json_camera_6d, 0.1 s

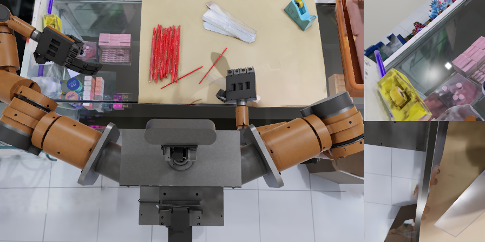R 252 -165 1326, 13 17 98, -58 81 -7, 27, tips -93 -77 146, -102 -121 145, -68 -125 142, -37 -91 43, -19 -109 35. L -507 -321 1282, 0 -38 92, 100 0 0, 151, tips -94 46 167, -183 207 115, -159 231 111, -37 90 43, -19 109 34. Camera 1270, 0 -22 -98
{"right": {"position": [0.252, -0.165, 1.326], "rotation": [0.803, 0.560, -0.206, -0.582, 0.810, -0.068], "gripper": 0.027, "thumb": [-0.093, -0.077, 0.146], "index": [-0.102, -0.121, 0.145], "middle": [-0.068, -0.125, 0.142], "ring": [-0.037, -0.091, 0.043], "little": [-0.019, -0.109, 0.035]}, "left": {"position": [-0.507, -0.321, 1.282], "rotation": [-0.003, -0.924, -0.382, 1.000, -0.004, 0.003], "gripper": 0.151, "thumb": [-0.094, 0.046, 0.167], "index": [-0.183, 0.207, 0.115], "middle": [-0.159, 0.231, 0.111], "ring": [-0.037, 0.090, 0.043], "little": [-0.019, 0.109, 0.034]}}

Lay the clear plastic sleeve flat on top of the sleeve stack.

{"right": {"position": [0.253, -0.164, 1.325], "rotation": [0.802, 0.559, -0.213, -0.582, 0.811, -0.065], "gripper": 0.026, "thumb": [-0.093, -0.077, 0.146], "index": [-0.102, -0.121, 0.145], "middle": [-0.068, -0.125, 0.142], "ring": [-0.037, -0.091, 0.043], "little": [-0.019, -0.109, 0.035]}, "left": {"position": [-0.507, -0.321, 1.282], "rotation": [-0.003, -0.924, -0.382, 1.000, -0.004, 0.003], "gripper": 0.151, "thumb": [-0.094, 0.046, 0.167], "index": [-0.183, 0.207, 0.115], "middle": [-0.159, 0.231, 0.111], "ring": [-0.037, 0.090, 0.043], "little": [-0.019, 0.109, 0.034]}}
